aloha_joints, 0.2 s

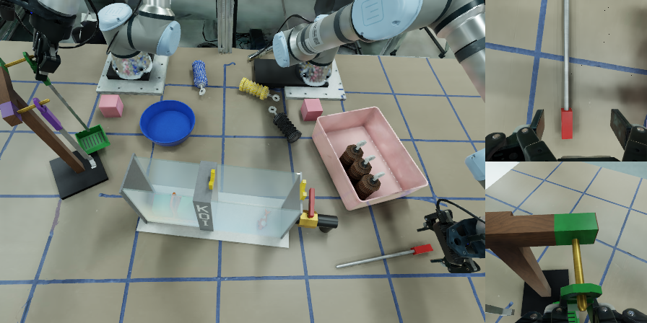R joints 77 -121 131 -129 -116 41, 362 -439 319, 30 -53 -79, -87 -50 0, 23. L joints -66 -133 -63 -80 88 -256, 728 541 114, -9 -7 -99, -98 -18 10, 74. Camera 874 6 796, -50 7 -87, 2 100 7
[-1.156, -2.316, -1.105, -1.398, 1.538, -4.476, 0.85, 1.341, -2.113, 2.291, -2.248, -2.027, 0.707, 0.26]

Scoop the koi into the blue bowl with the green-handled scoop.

[-1.156, -2.316, -1.105, -1.398, 1.538, -4.476, 0.85, 1.401, -2.138, 2.289, -2.195, -2.056, 0.765, 0.01]
